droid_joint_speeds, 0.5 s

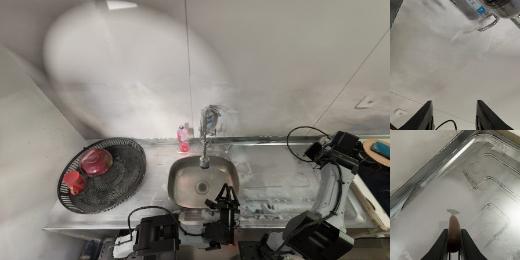R joints -39 85 86 -47 -7 12, 332 -549 398, 62 -33 -71, -65 -72 -23, 11. L joints -85 131 75 83 -74 -102, 206 -159 328, 98 -16 13, 0 62 78, 39. Camera -59 -40 1013, 66 3 -75, 0 -100 -3

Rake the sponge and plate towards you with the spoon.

[-0.17, 0.12, 0.11, 0.14, 0.30, 0.00, 1.00, 0.00, 0.00, 0.00, 0.00, 0.00, 0.00, 0.59]
